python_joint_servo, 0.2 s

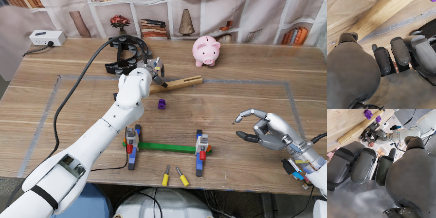R joints -77 -16 24 -104 8 26 52, 418 -212 211, 6 96 -26, -100 6 -2, 27, tips -37 -146 233, -36 -182 233, -9 -140 134, 11 -142 126, 27 -153 114. L joints 20 10 43 -71 55 31 -27, 707 18 64, 8 -25 -97, 96 28 1, 41, tips -43 144 229, -42 193 229, -13 148 138, 9 151 137, 24 157 119. Camera 111 -3 786, 53 2 -85, 3 -100 0
right.servo_j([-1.340, -0.279, 0.421, -1.823, 0.147, 0.445, 0.907])
right.gripper.move(0.027)
right.move_thumb(-0.037, -0.146, 0.233)
right.move_index(-0.036, -0.182, 0.233)
right.move_middle(-0.009, -0.140, 0.134)
right.move_ring(0.011, -0.142, 0.126)
right.move_little(0.027, -0.153, 0.114)
left.servo_j([0.349, 0.178, 0.748, -1.234, 0.958, 0.536, -0.476])
left.gripper.move(0.041)
left.move_thumb(-0.043, 0.144, 0.229)
left.move_index(-0.042, 0.193, 0.229)
left.move_middle(-0.013, 0.148, 0.138)
left.move_ring(0.009, 0.151, 0.137)
left.move_little(0.024, 0.157, 0.119)

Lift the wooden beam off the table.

right.gripper.move(0.030)
right.move_thumb(-0.037, -0.147, 0.233)
right.move_index(-0.036, -0.181, 0.233)
left.servo_j([0.349, 0.177, 0.747, -1.227, 0.958, 0.537, -0.471])
left.gripper.move(0.043)
